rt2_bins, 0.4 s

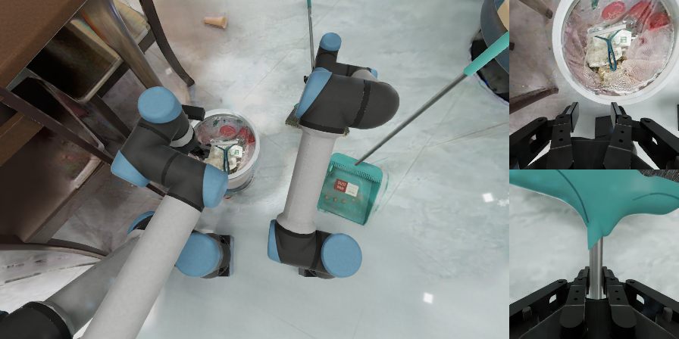R 746 -238 59, -1 1 -100, 2 100 0, 16. L 284 222 395, 2 -1 -100, -18 -98 0, 42. Camera -5 29 1139, 31 1 -95, 0 -100 -1

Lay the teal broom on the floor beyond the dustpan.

0 128 128 120 128 128 128 255 128 128 128 128 128 128 130
